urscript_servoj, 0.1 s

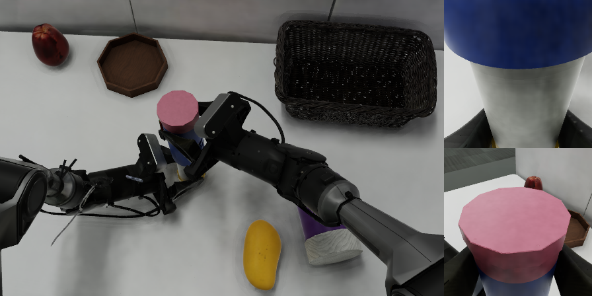R joints 37 111 -68 -55 -29 44, 389 73 211, 47 82 -31, 87 -50 0, 58. L joints -10 131 -51 58 -57 -7, 387 69 25, 41 -82 -39, -90 -44 -1, 48. Camera 16 -16 951, 41 3 -91, 7 -100 0
servoj([0.6388, 1.9322, -1.1894, -0.9655, -0.4988, 0.7677]) # right
rq_move(107) # right
servoj([-0.1667, 2.2823, -0.8984, 1.0086, -0.9946, -0.1255]) # left
rq_move(133) # left

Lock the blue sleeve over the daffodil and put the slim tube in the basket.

servoj([0.6365, 1.9282, -1.1493, -0.8655, -0.5418, 0.6665]) # right
rq_move(134) # right
servoj([-0.1666, 2.2823, -0.8984, 1.0086, -0.9946, -0.1274]) # left
rq_move(161) # left
